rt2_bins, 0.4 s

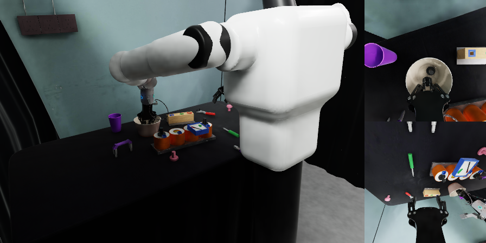R 435 -175 167, 45 17 -88, -9 98 15, 71. L 602 132 49, 30 -6 -95, -20 -98 0, 15. Camera -438 532 525, 80 -46 -39, -50 -87 -1

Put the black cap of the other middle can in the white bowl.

0 128 128 128 128 128 128 0 128 128 128 128 128 129 163
